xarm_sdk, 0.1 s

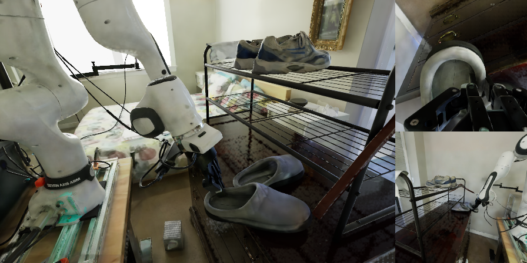R 422 -157 38, 35 -14 -93, 38 92 0, 16. Camera 279 -564 427, 19 89 -42, 97 -24 -7
arm.set_servo_cartesian([421.9, -157.1, 37.9, 179.7, 21.9, 157.4])
arm.set_gripper_position(149)

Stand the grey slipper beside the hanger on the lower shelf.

arm.set_servo_cartesian([405.8, -156.4, 62.6, 179.7, 22.0, 157.7])
arm.set_gripper_position(3)
